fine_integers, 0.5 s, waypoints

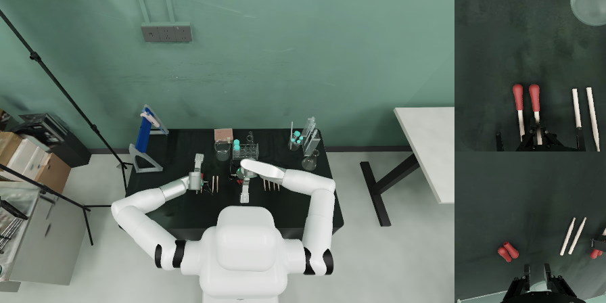R 451 33 76, 21 29 -93, -18 95 25, 22. L 445 217 20, 38 0 -92, 3 -100 1, 5. Camera -120 35 1283, 53 3 -85, 4 -100 -1
45074,3281,7594,-2267,28665,3978,2215,44517,21668,1980,30762,461,6104,521

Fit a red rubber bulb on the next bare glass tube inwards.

47557,2845,6953,-6533,29358,1774,2170,44919,21477,1497,30898,764,6126,1836
